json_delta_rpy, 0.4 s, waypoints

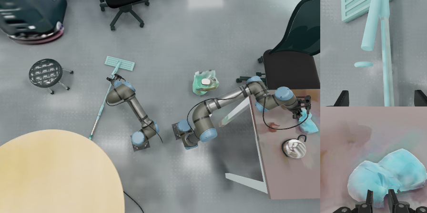R -204 -867 850, -39 -67 -64, -86 50 -1, 24. L 787 368 85, 63 26 -73, -41 -69 -60, 87. Camera -284 89 1960, 31 -9 -95, -27 -96 0

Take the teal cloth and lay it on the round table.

{"right": {"position": {"x": 21.9, "y": 4.6, "z": 14.8}, "rotation": {"roll": -0.8, "pitch": 0.7, "yaw": 3.3}, "grip": 0.00}, "left": {"position": {"x": -0.3, "y": 0.0, "z": -0.2}}}
